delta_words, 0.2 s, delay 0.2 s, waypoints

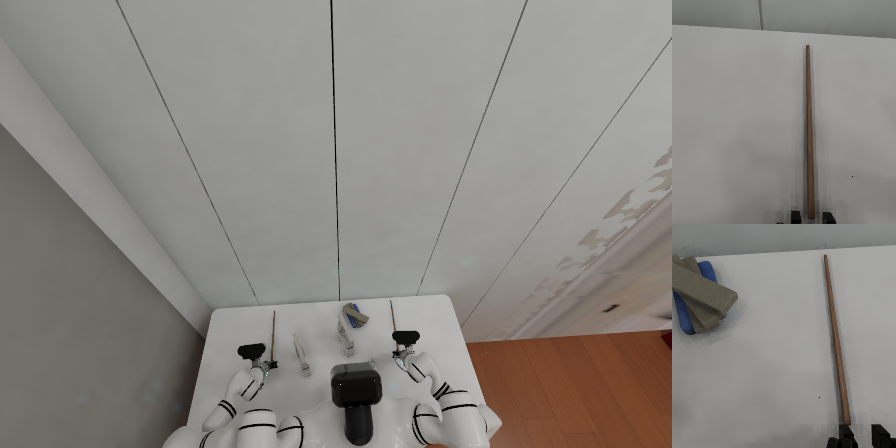R 244 1313 427, 0 89 45, 100 -1 1, 21. L -308 1318 388, -4 91 42, 100 0 8, 22. Camera 1355, -2 75 66, 100 2 0

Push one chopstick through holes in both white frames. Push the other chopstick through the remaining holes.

R left 5 down 15 away 16 tipnear 1 close 1 L right 3 down 12 away 13 tipaway 0 close 1
